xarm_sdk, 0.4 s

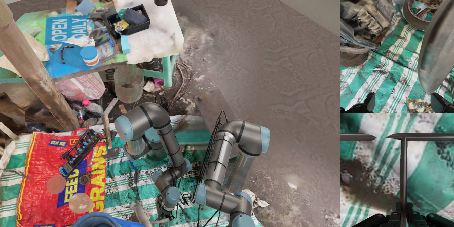R 240 142 27, 25 1 -97, 5 100 2, 12. L 257 442 441, 50 2 -87, 2 -100 -1, 88. Camera 365 351 1673, -32 -37 -87, -76 65 0
right.set_servo_cartesian([239.6, 142.4, 27.2, 178.6, 14.7, 176.7])
right.set_gripper_position(115)
left.set_servo_cartesian([256.7, 442.3, 440.8, -179.5, -29.8, 0.8])
left.set_gripper_position(850)

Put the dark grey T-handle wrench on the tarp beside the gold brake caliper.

right.set_servo_cartesian([237.4, 128.8, 52.3, 178.6, 14.7, 176.7])
right.set_gripper_position(440)
